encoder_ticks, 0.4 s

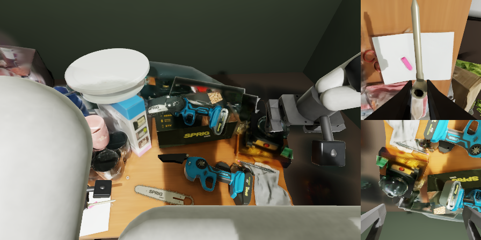R joints 50 99 100 -141 18 -49 -89, 346 -192 340, 30 -1 -95, 2 100 -1, 89. L joints -36 98 -80 -125 -1 21 -25, 254 349 95, 7 -4 -100, -98 -17 -7, 17. Torso joints 640. Base. Camera 63 61 655, 70 0 -72, 0 -100 0
2621,3175,3182,443,2256,1485,1037,89,1637,3167,1134,625,2031,2291,1759,17,640,0,0,2048

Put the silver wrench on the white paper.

2621,3175,3182,443,2256,1485,1037,89,1716,3107,1155,763,2039,2227,1811,0,640,0,0,2048
